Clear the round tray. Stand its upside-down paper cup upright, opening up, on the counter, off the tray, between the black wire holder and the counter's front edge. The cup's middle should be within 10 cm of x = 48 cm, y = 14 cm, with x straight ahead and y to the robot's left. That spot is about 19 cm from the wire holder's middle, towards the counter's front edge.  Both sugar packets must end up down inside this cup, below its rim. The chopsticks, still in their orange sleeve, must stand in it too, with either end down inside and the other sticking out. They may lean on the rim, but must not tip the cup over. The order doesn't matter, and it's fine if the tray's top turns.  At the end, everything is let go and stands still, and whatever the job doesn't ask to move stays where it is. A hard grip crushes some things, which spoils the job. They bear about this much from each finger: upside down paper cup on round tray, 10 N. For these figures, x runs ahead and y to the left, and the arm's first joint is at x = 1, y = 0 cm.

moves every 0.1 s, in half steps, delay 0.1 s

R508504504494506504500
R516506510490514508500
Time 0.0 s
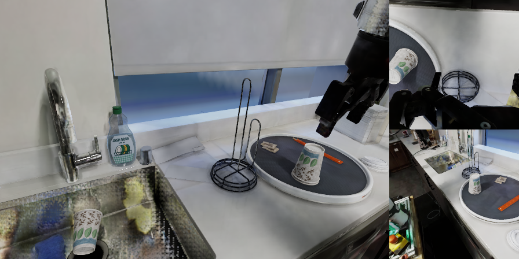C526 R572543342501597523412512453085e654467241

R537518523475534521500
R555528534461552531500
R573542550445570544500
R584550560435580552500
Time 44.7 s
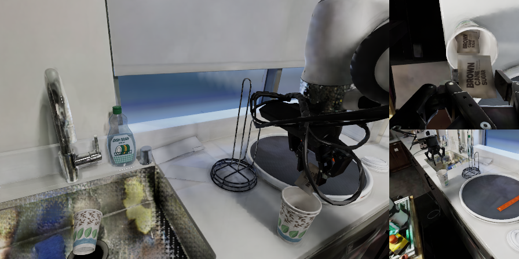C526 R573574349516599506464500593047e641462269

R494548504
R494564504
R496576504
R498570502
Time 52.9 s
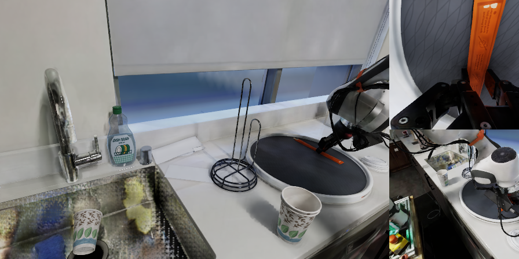C526 R645615452482591538409499458024e642492333

R467398453496512510476
R442362416489530522490
R423340380481542535490
R408342343469554547490
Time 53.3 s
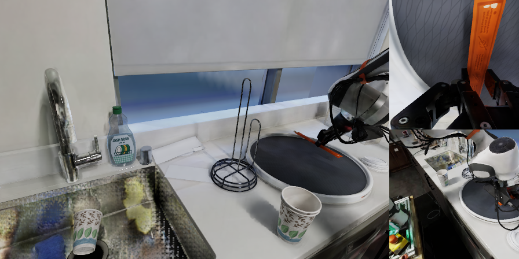C526 R639602451479589540406492468024e641485326

R399350319462560557490
R394368303454564561490
R392382297448566565490
R390396293442564566490
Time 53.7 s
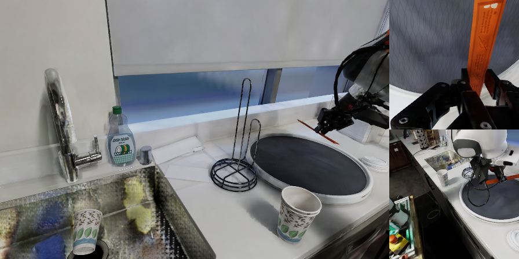C526 R626584435466588534406466495024e641472310

R386404293438562566490
R384410291432556564490
R382414293428552562490
R380418293422548558490
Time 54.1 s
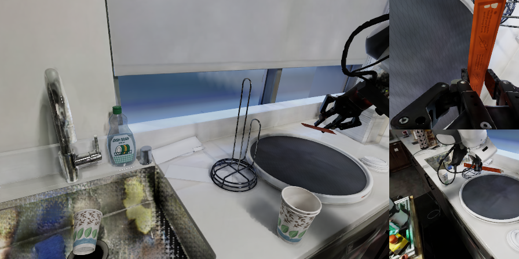C526 R606569408445581520429442539024e644464289

R380422295417544554490
R378428295411536549490
R380432295407530543490
R380440297403524533490
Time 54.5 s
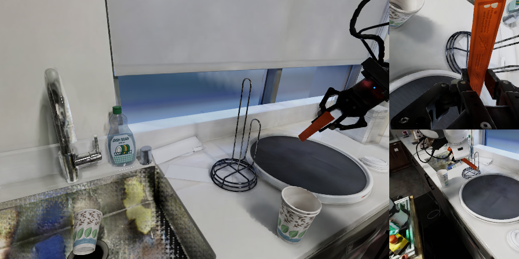C526 R588558383427569502454450573024e646462276

R380446299401518525490
R391456311408512515490
R399466325416508508490
R428478360434504504490
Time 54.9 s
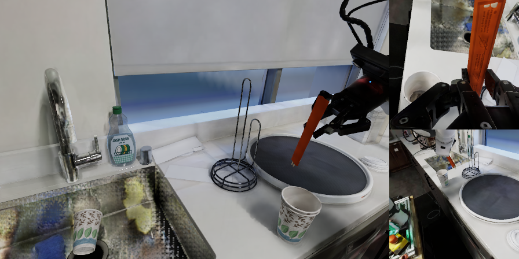C526 R572552362421558482463477590024e646461270

R451484389450504501490
R478488425468502501490
R492488446478502501490
R501486456484502502490
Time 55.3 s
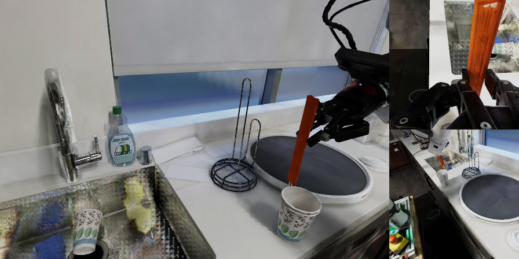C526 R563552351420553471463495593024e646461268

R503486460486502502490
R503486462488502502490
R505488462488502500490
R505488468490502500490
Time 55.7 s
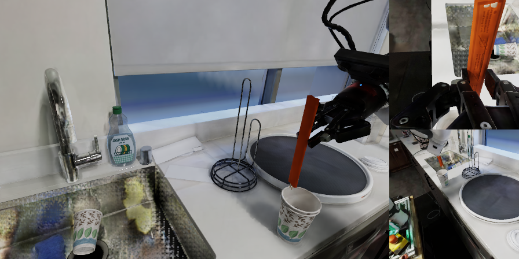C526 R563551349420552470464499593024e646462267

R503490478494502500490
R504494488
R502498496
hold
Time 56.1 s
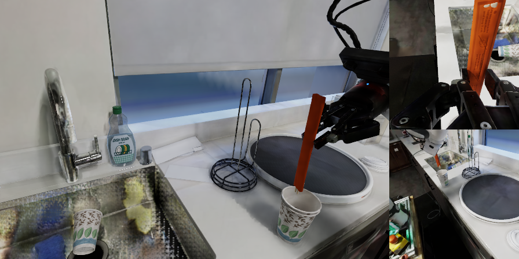C526 R564549346420551469465501594024e647462264

R498504504
R498504504
R498504506
R498504506
R498504506
R498504506
R498502506
R498502506
R498500506
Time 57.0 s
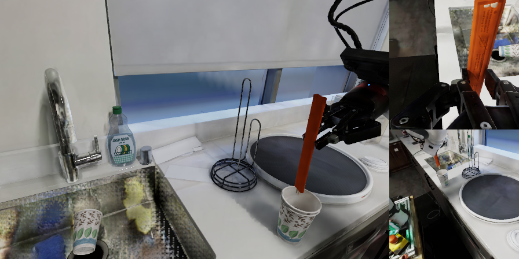C526 R564550345420551469465502594024e648462264

R498498506
R498498506
R498498504
hold
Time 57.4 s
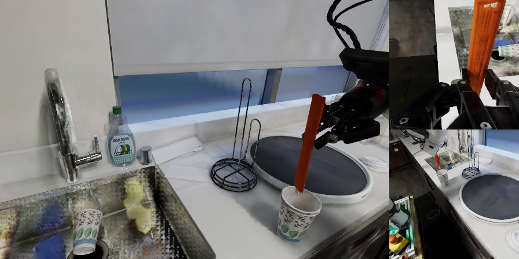C526 R564550346420551469465501594024e647462265

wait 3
R502510498
R502518498
R504542500
R506564500
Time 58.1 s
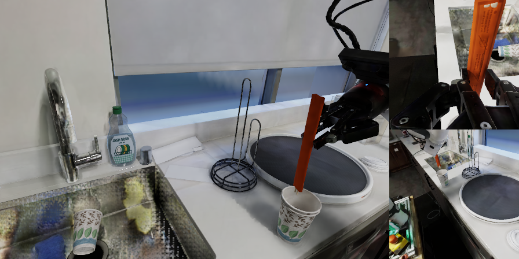C526 R564551346420551468464501593024e647462266

R510588502
R512604502
R512602502
R512596502
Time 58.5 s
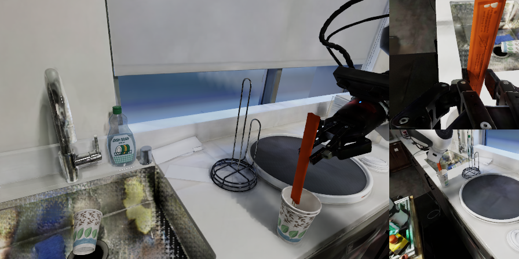C526 R565563346420551467463502593024e645462273

R510576502
R510558502
R508538502
R508526502
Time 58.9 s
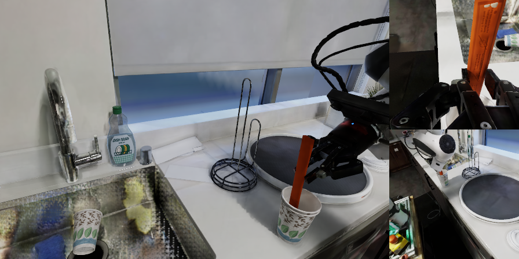C526 R565572346420550467463502593024e643462279

R508514502
R508508500
R506506500504504500526
R506506500504504500526
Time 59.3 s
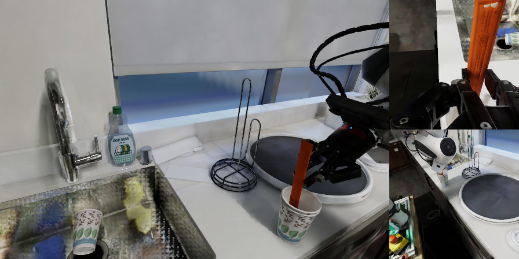C526 R565574347420550467463502593024e642462281

R506506500502504500526
R508506500502504500519
R514498500502502500510
R520490503
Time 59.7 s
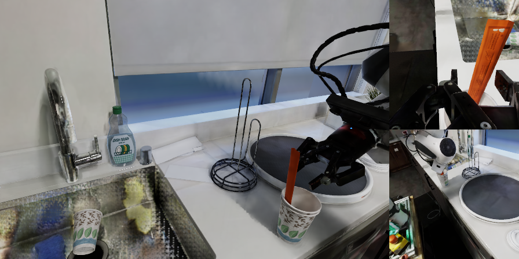C526 R565574347420550468464502593049e642462281

R540470511
R556450516
R571432518
R577420518
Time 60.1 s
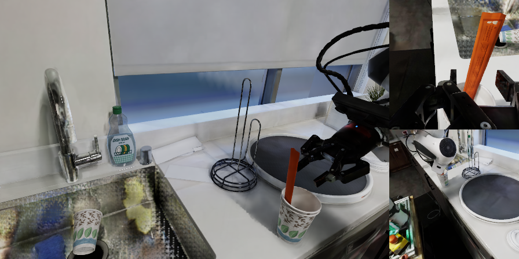C526 R570573350419551470465500594050e643462280

R564428512
R548442505496496498500
R530462495494496496500
R516476490494496496500
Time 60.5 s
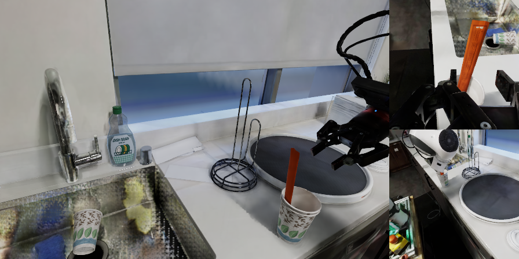C526 R579565354418550472466497594050e646462276

R510484488494494496500
R508486488494494496500
R508486488494494496500
R508486488494496496500
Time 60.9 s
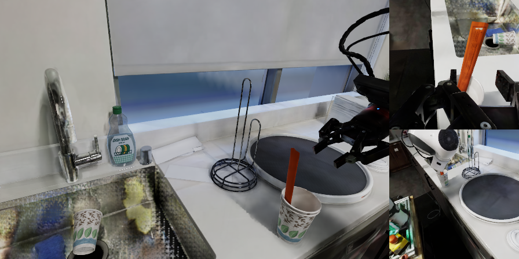C526 R579564353418550472466498594050e646462275

R508486492494496496500
R506488496
R504492498
hold
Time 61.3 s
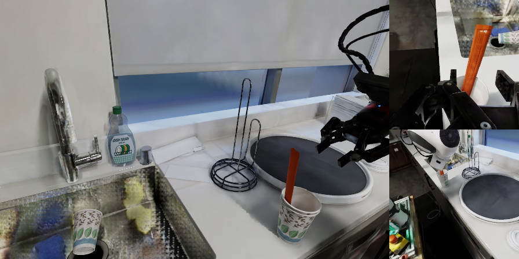C526 R580562352420551468464501593050e646462275

hold
hold
hold
hold
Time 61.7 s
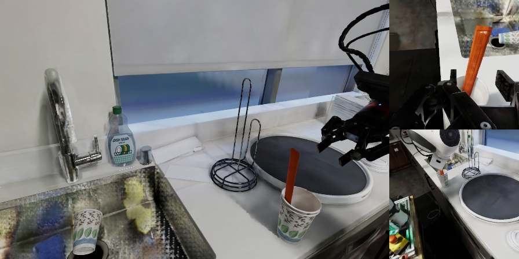C526 R580562352420551468464501593050e646462274

hold
hold
hold
hold
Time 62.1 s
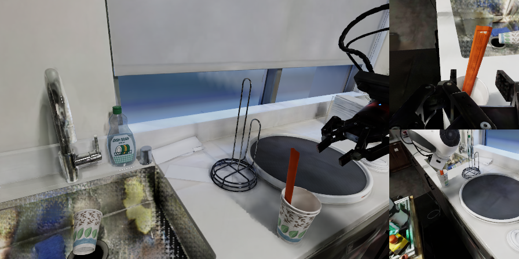C526 R580562352420551468464501593050e646462274

hold
hold
hold
hold
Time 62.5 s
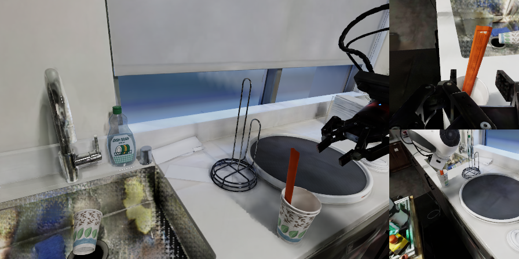C526 R580562352420551468464501593050e646462274

hold
hold
hold
hold
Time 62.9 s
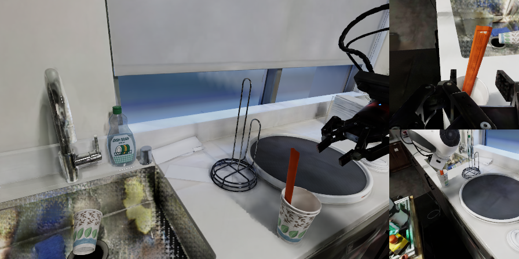C526 R580562352420551468464501593050e646462274

done
